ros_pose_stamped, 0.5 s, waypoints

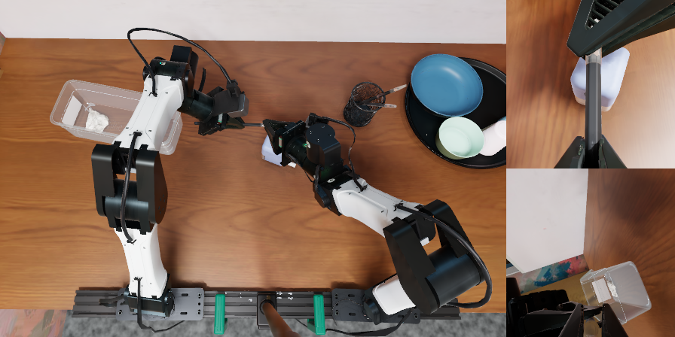R 400 5 154, 70 64 -32, -37 -6 -93, 9. L 404 73 146, -6 -75 -66, -100 6 2, 7. Camera 32 43 895, 33 0 -94, 1 -100 1
right_pose: {position: {x: 0.3997, y: 0.0049, z: 0.1536}, orientation: {x: -0.707, y: 0.401, z: -0.180, w: 0.555}}
right_gripper: {position: 0.0091}
left_pose: {position: {x: 0.4038, y: 0.0734, z: 0.1458}, orientation: {x: 0.630, y: -0.660, z: 0.274, w: 0.305}}
left_gripper: {position: 0.0070}

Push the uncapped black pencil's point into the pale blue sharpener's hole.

right_pose: {position: {x: 0.3779, y: -0.0361, z: 0.1664}, orientation: {x: -0.749, y: 0.310, z: -0.212, w: 0.546}}
right_gripper: {position: 0.0000}
left_pose: {position: {x: 0.4117, y: 0.0948, z: 0.1529}, orientation: {x: 0.633, y: -0.659, z: 0.282, w: 0.294}}
left_gripper: {position: 0.0000}
